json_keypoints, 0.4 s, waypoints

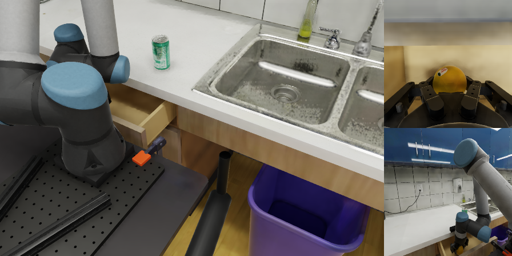R 251 258 -118, 14 1 -99, 0 -100 -1, 48. Camera -345 -482 586, 63 37 -68, 51 -86 0
{"arm": {"points": [233.5, 257.0, 0.7, 250.4, 291.9, -117.8, 250.7, 224.2, -118.4]}}

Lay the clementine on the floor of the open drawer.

{"arm": {"points": [231.7, 254.7, -8.6, 248.1, 278.6, -127.2, 248.2, 233.0, -127.6]}}
